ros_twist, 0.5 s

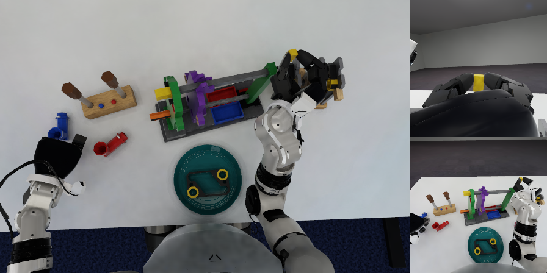R 402 -165 237, 96 23 17, 25 -97 -8, 15, tips -11 71 123, -12 94 121, -48 41 56. L 243 342 47, 17 29 -94, 87 -50 0, 40, tips 10 52 125, 11 101 132, 47 35 55. Camera 155 15 692, 20 -1 -98, -3 -100 1

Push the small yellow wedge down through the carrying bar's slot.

right_twist: {linear: {x: -0.002, y: 0.002, z: -0.023}, angular: {x: 0.00, y: 0.00, z: 0.00}}
right_gripper: {position: 0.000}
right_thumb: {thumb_x: 0.000, thumb_y: 0.000, thumb_z: 0.000}
right_index: {index_x: 0.000, index_y: 0.000, index_z: 0.000}
right_middle: {middle_x: 0.000, middle_y: 0.000, middle_z: 0.000}
left_twist: {linear: {x: 0.000, y: 0.000, z: 0.000}, angular: {x: 0.00, y: 0.00, z: 0.00}}
left_gripper: {position: 0.046}
left_thumb: {thumb_x: 0.000, thumb_y: 0.000, thumb_z: 0.000}
left_index: {index_x: 0.000, index_y: 0.000, index_z: 0.000}
left_middle: {middle_x: 0.000, middle_y: 0.000, middle_z: 0.000}
